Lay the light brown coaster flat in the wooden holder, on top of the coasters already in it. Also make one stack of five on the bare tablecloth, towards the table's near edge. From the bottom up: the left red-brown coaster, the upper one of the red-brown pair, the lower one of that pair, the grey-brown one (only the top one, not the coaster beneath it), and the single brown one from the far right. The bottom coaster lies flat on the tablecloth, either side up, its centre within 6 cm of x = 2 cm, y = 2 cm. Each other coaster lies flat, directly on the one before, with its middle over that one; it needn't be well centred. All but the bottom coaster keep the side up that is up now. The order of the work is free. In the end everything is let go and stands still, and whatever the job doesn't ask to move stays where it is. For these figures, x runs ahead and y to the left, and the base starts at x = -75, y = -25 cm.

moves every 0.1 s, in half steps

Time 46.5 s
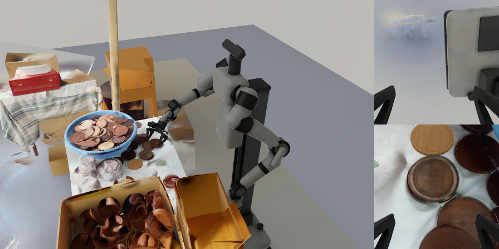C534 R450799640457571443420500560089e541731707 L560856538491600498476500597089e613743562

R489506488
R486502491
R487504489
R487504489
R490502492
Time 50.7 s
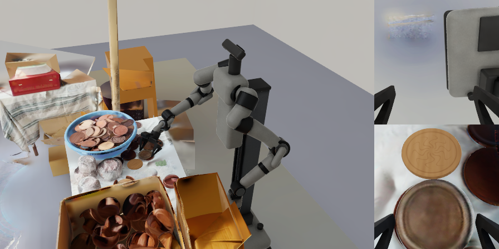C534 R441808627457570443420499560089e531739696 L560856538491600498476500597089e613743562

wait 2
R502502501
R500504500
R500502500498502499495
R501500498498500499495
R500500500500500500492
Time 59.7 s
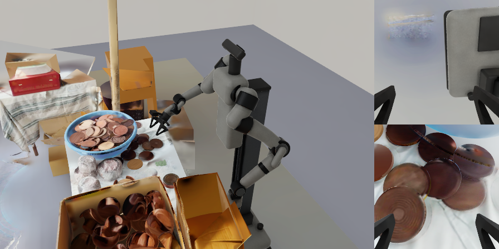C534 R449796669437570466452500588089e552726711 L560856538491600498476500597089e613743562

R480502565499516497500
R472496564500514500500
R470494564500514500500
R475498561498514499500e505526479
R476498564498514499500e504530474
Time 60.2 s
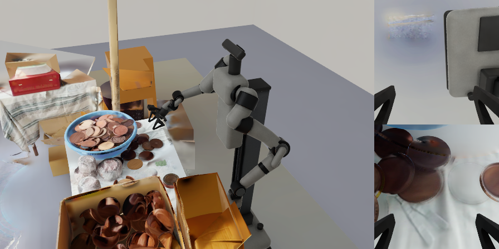C534 R444797686433570475464499593089e554730708 L560856538491600498476500597089e613743562

R474498565498516499500
R474496565498516499500
R473494563498514499500
R473498561498510499500e481516487
R473500556498508499500e477516486
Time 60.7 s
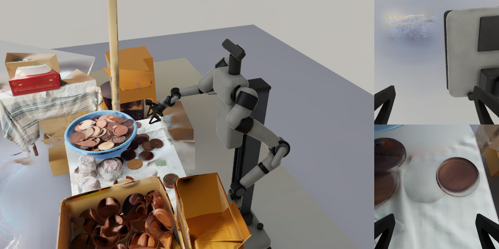C534 R438797703431570483476499597089e552733705 L560856538491600498476500597089e613743562

R480496535
R476502521
R473508518
R473510518
R473502510
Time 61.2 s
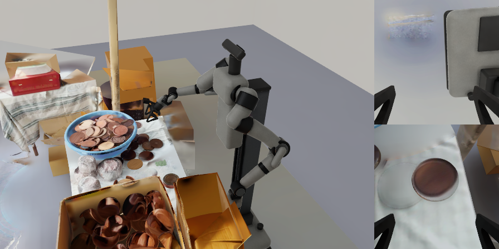C534 R433799711430570485479500598089e546734704 L560856538491600498476500597089e613743562

R476502502
R480504496e481506494
R482504490e484508492
R484504492
R488508492
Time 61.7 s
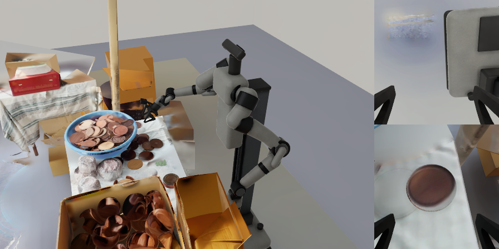C534 R429801711430570485478499598089e542735703 L560856538491600498476500597089e613743562

R485508493
R488504492
R492498493
R496498494
R497498495
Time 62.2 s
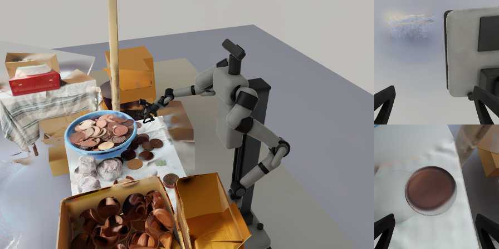C534 R427802711430570485478499598089e540735703 L560856538491600498476500597089e613743562

R497500495
R499500496
hold
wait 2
R495504496
R491508495
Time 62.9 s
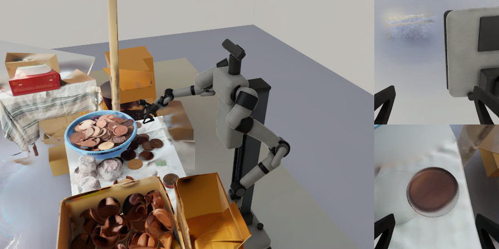C534 R427803710431570484477500597089e540735703 L560856538491600498476500597089e613743562

R489508494
R488506498
R488508498
R488508498
R489508496
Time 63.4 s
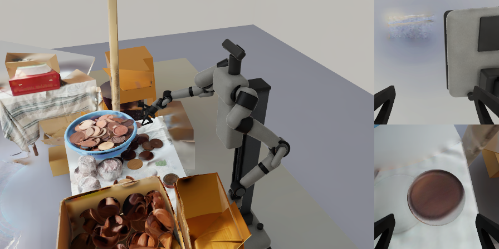C534 R424805708431570483477500597089e536736702 L560856538491600498476500597089e613743562

R488508498
R488508498
R490506499
R488506498
R487506502
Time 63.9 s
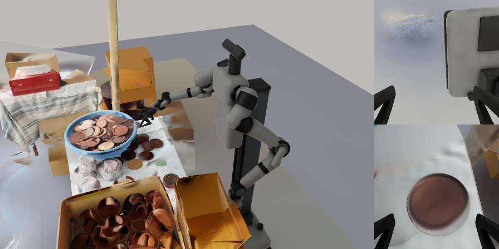C534 R422807707431570483477500597089e533736700 L560856538491600498476500597089e613743562

R487506502
R485506499
R486506497
R486508497
R487508500
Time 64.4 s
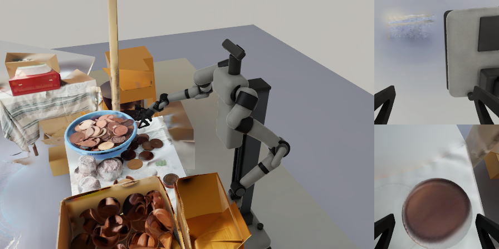C534 R419810706431570484477500597089e529736699 L560856538491600498476500597089e613743562

R492504499
R492500499
R492500499
R492500497
R496498499
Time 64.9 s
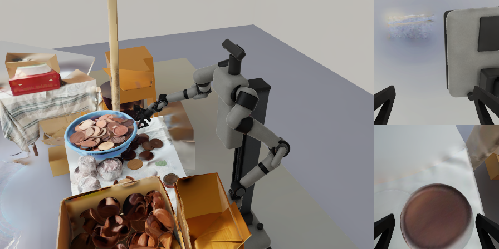C534 R417810706431570484477500597089e527736698 L560856538491600498476500597089e613743562

hold
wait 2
R501502503501500498495
R500500500500500500495
R501500503500500500492
R501502503501500498492
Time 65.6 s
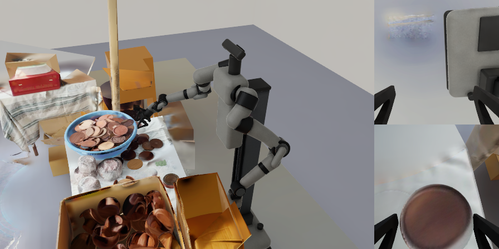C534 R417810706431570484477500597081e527736698 L560856538491600498476500597089e613743562

R499500502500500500492
R500500500500500500492
R502502501500500500495
R500500500500500500495
R500500500500500500506
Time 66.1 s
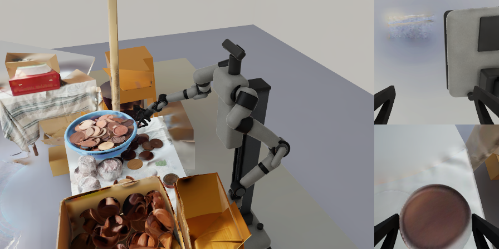C534 R417810706431570484477500597079e528736698 L560856538491600498476500597089e613743562

hold
R506484502
R509466503
R518448497
R524444491
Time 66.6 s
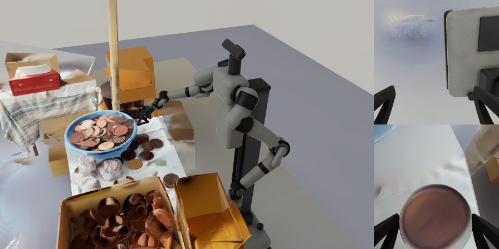C534 R419802705430569483477500597079e532736700 L560856538491600498476500597089e613743562

R532462467503498499500
R539480452
R538492443499492497500
R534496444500488500500
R532498441501488498500
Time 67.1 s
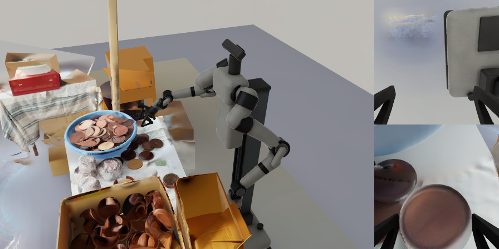C534 R427798691432570478469501595079e541736702 L560856538491600498476500597089e613743562

R529496438501488498500
R529496440502486501500
R530496441502486501500
R533502439503486499500
R531500439503486499500
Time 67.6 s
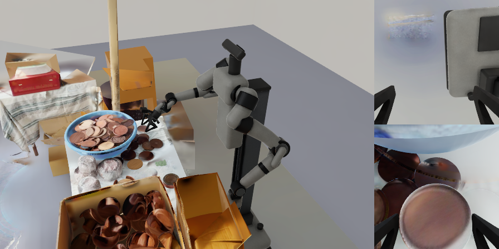C534 R434796675435569469458501591079e546736703 L560856538491600498476500597089e613743562

R531498439503486499500e516506495
R531498439502486501500e515506494
R532500437500486500500
R532500435499486497500
R529496438500486500500
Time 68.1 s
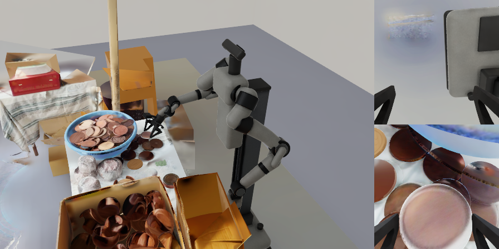C534 R441796658440570461446501584079e548737702 L560856538491600498476500597089e613743562

R529496440504486501500
R530498441502486501500
R531498439502486501500
R528496442502488501500
R527496437502486501500
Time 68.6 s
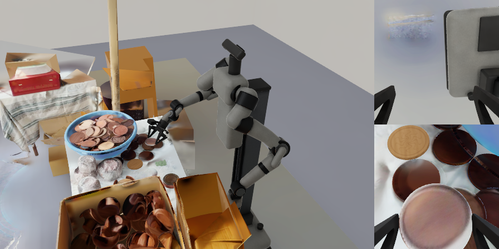C534 R449797644445570454437502578079e548736703 L560856538491600498476500597089e613743562

R524492441504486501500
R522490442503486503500
R522490440501486503500e470490507
R522492440501486503500e466490506
R520488439501486503500
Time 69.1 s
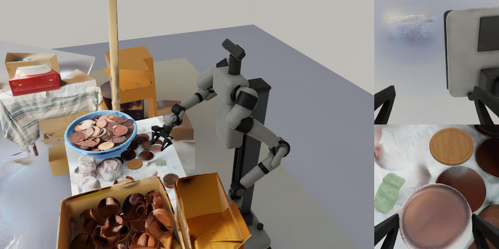C534 R458797626453571447426502567079e542735703 L560856538491600498476500597089e613743562

R516486440501486504500
R518486439501486504500
R520488439501488503500
R519488437499488502500e469504485
R517488438499488504500e465504484
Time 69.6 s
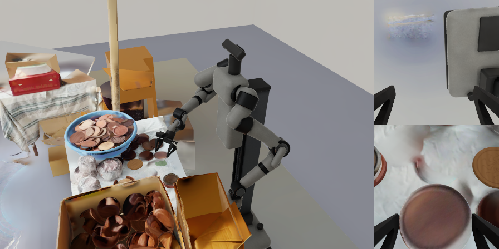C534 R466795609461570441417502556079e536737700 L560856538491600498476500597089e613743562

R513488443501488504500
R513490441501488504500
R517490436501488503500
R519492437501488503500
R519490437499488502500
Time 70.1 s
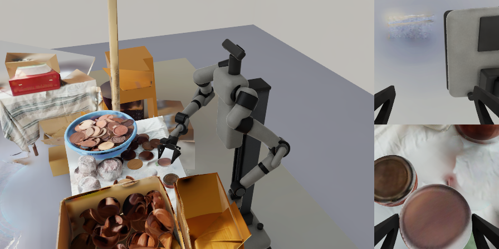C534 R472794593467570437411500546079e531740693 L560856538491600498476500597089e613743562

R521492437500486500500e468508468
R522492436500486500500e467506468
R517490438499488502500
R513494441499494504500
R515500448
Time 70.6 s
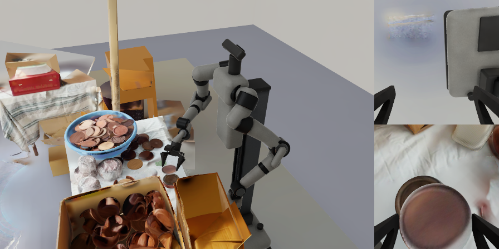C534 R480794578475570433407501536079e526743685 L560856538491600498476500597089e613743562

R511502460
R503510473
R497516482
R500518487
R500510487
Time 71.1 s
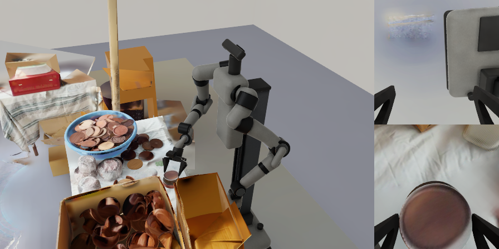C534 R482799573475571434407501536079e526746679 L560856538491600498476500597089e613743562

R500508487
R499508489
R498508493
R496508494
R497508497e513508492
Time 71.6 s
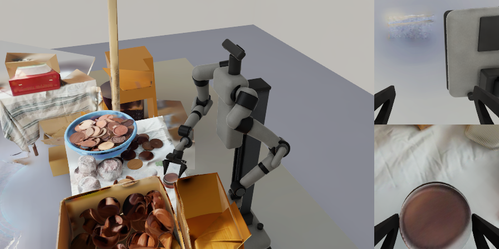C534 R482802571474571434407500536079e527746678 L560856538491600498476500597089e613743562

R497502495e513508494
R499498496
R494496498
R494496500
R492494499
R492494499
R496498499
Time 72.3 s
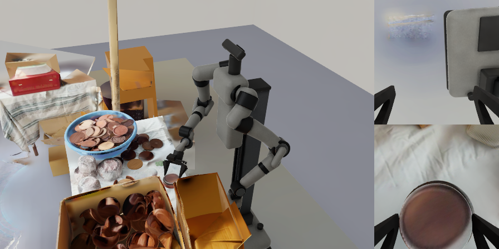C534 R482802571474571434407500537079e528747677 L560856538491600498476500597089e613743562

hold
hold
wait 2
R498498499500500500514
R500500500500500500512
R500500500500500500508
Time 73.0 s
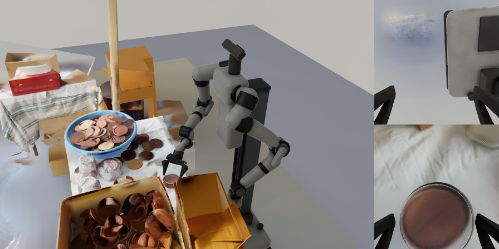C534 R482802571474570434407500537089e528747677 L560856538491600498476500597089e613743562

hold
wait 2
R501488504
R502474507
R492466523502504501500
R486474542504508499500
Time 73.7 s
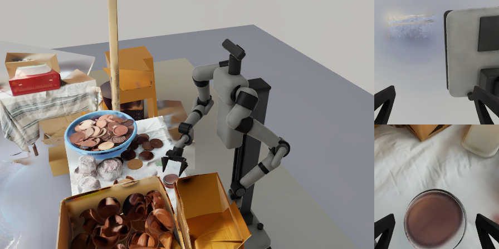C534 R480795572472569433408500538089e529747679 L560856538491600498476500597089e613743562

R473486556504514499500
R470500559503520497500
R466510563505522497500
R470512559503522497500
R468510559503522497500
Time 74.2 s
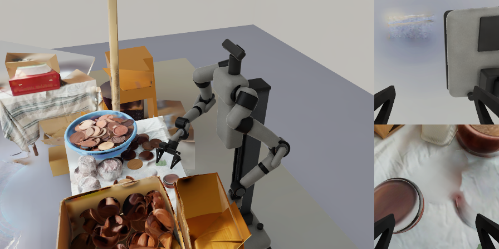C534 R470794586461569439416500554089e533746684 L560856538491600498476500597089e613743562

R466510558503522499500
R467510554503520499500
R466512556503520499500e533510496
R465508554501522498500e537514491
R469508549499522496500
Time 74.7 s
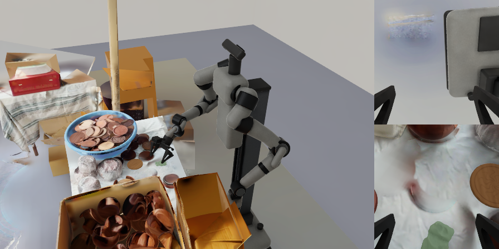C534 R458796601449570449428499570089e539748684 L560856538491600498476500597089e613743562

R470506547499522496500
R464506551501522498500
R462508551501522498500
R464512545501520498500e518516472
R480512529501514496500e518514472
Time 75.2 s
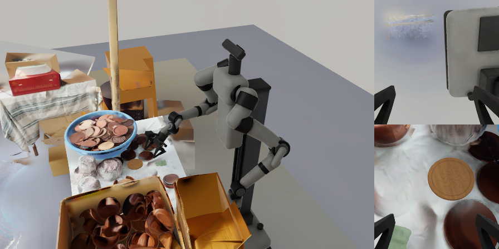C534 R448796613440569459443499582089e542751681 L560856538491600498476500597089e613743562

R485518514499510496500
R477520511499508497500
R472518514501508498500
R473504506500506500500
R478504497e496508475
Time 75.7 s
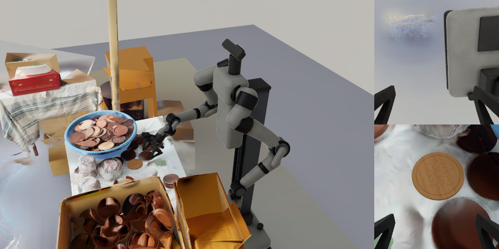C534 R443800616440571463448500585089e542752676 L560856538491600498476500597089e613743562

R484508497e499508477
R490510492
R490510492
R489508490
R489508490
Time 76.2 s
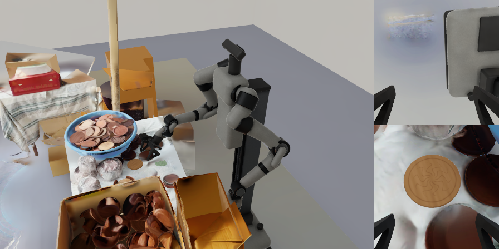C534 R440802616439571464449500586089e541753673 L560856538491600498476500597089e613743562

R495506490
R501502492
R501500492
R501500492e505502491
R501500492e505504491
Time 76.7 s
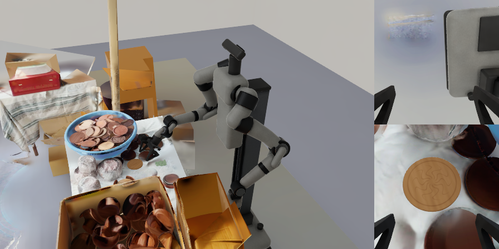C534 R439803615439570464449500586089e540754672 L560856538491600498476500597089e613743562

R504500493
hold
hold
R499506496
R494508494
R492512491
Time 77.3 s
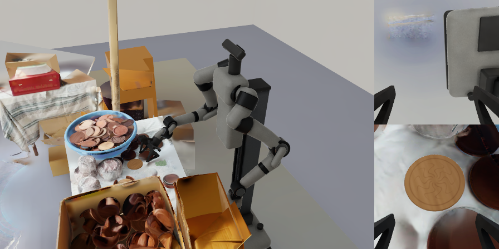C534 R439805614440571464449500586089e540754671 L560856538491600498476500597089e613743562

R487506489
R487502487
R489504490
R489506490
R489506490
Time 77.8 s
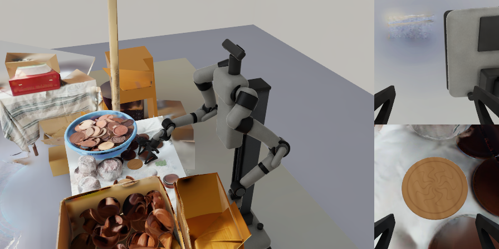C534 R437807613440571464449500586089e537754669 L560856538491600498476500597089e613743562

R487506487
R487506489
R487504489
R487504489
R487504489
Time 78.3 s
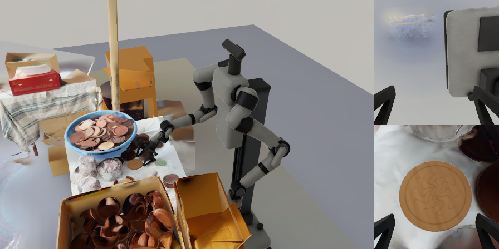C534 R434809611440571464449500586089e535754667 L560856538491600498476500597089e613743562

R487506489
R487506489
R492502491
R492500491
R491500490
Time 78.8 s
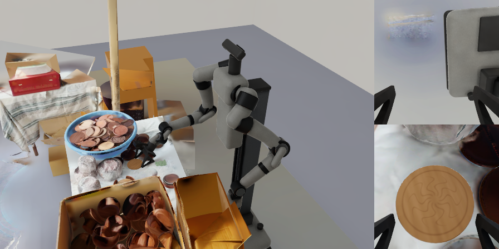C534 R432810610440571464449500586089e533754665 L560856538491600498476500597089e613743562

R487500487
R487500487
R500500500
R500500500
hold
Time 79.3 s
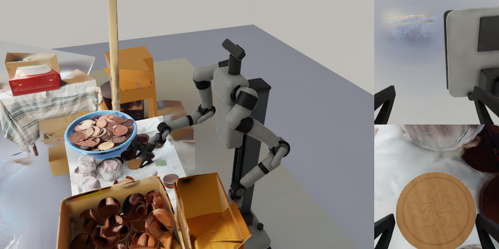C534 R430810608440571464449500586089e531754664 L560856538491600498476500597089e613743562

hold
hold
R499500502500500500495
R499500502500500500495
R500500500500500500492
R500500500502500501492
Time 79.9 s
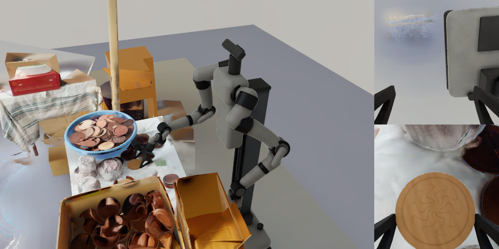C534 R430810608440571463448500586085e531754664 L560856538491600498476500597089e613743562

R499500502502500501495
R499500502500502500495
R499500502500502500506
hold
R506482502
R511464506
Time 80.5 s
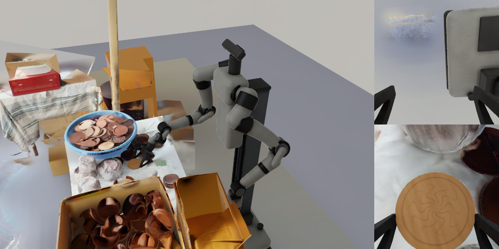C534 R430807608439570463448500586085e532754664 L560856538491600498476500597089e613743562

R516444508
R524442510
R521446494
R516452478
R508466452
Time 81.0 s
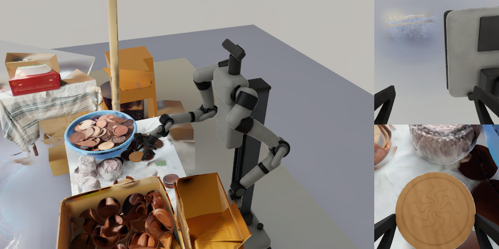C534 R435795606439571465449499586085e534754665 L560856538491600498476500597089e613743562

R502474431
R490482429500498500500e484504440
R488490435500496500500e484502440
R491494427496486499500
R487494426498476499500
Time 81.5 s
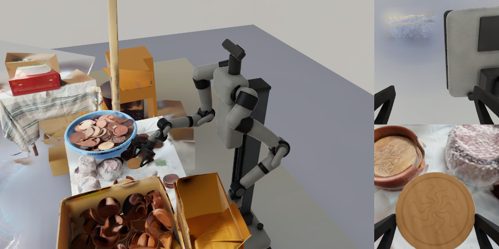C534 R434793589443571460443500582085e528754654 L560856538491600498476500597089e613743561

R478492434500474500500
R472488432499474502500
R472488432499474504500
R473490430499472504500
R473492434497474501500
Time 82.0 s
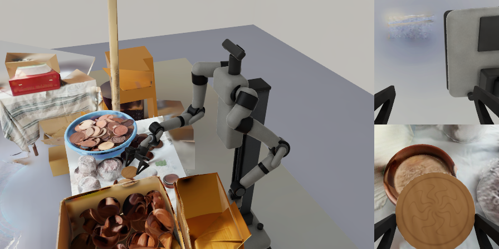C534 R428793573453571448426500567085e514748651 L560856538491600498476500597089e613743561

R475492443497478501500
R482490454499482502500
R487500462499486502500
R489506469497490501500
R494510475498490499500
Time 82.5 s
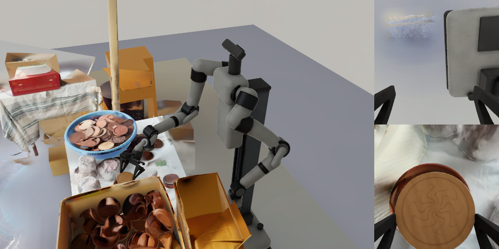C534 R424794564460571442418500557085e506742647 L560856538491600498476500597089e613743561

R497506478500492500500
R494502479499494502500
R497500478497494501500
R500506487
R500508494
